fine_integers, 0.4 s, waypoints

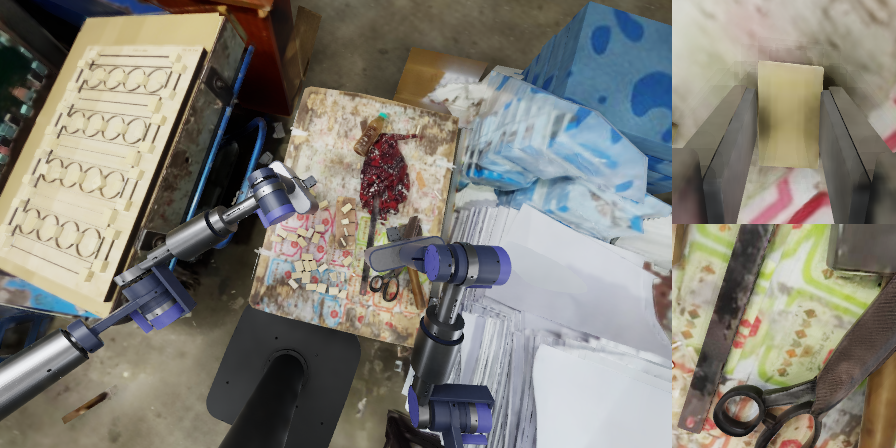R 570 -147 129, 9 7 -99, 57 -82 -1, 90. L 652 133 23, 20 -13 -97, -53 -85 1, 21. Camera 496 -23 816, 12 5 -99, 36 -93 0
56974,-14670,12885,-29610,-9175,-1582,8990,65157,13350,2286,29321,-8329,3601,2103

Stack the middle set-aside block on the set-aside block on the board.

56980,-14668,12892,-29597,-9194,-1591,9000,65095,13117,4299,29321,-8329,3601,1808
